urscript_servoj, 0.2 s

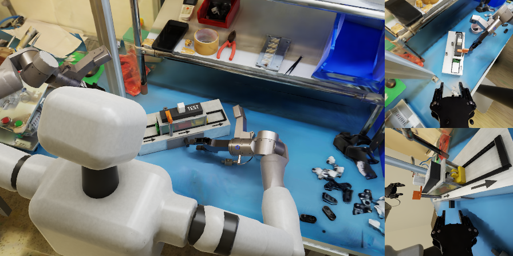R joints 25 38 -30 -83 79 67 25, 424 -70 58, 5 90 -43, 29 -42 -86, 41. L joints 25 96 -37 -129 -93 58 -9, 379 206 234, 42 -44 -79, -73 -68 0, 49. Camera -310 -292 1108, 60 19 -78, 31 -95 0
servoj([0.4446, 0.6596, -0.5190, -1.4424, 1.3722, 1.1652, 0.4326]) # right
rq_move(106) # right
servoj([0.4385, 1.6715, -0.6379, -2.2531, -1.6156, 1.0058, -0.1651]) # left
rq_move(78) # left

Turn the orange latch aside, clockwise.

rq_move(111) # right
servoj([0.4225, 1.5731, -0.6531, -2.2822, -1.5729, 1.0139, -0.2511]) # left
rq_move(84) # left
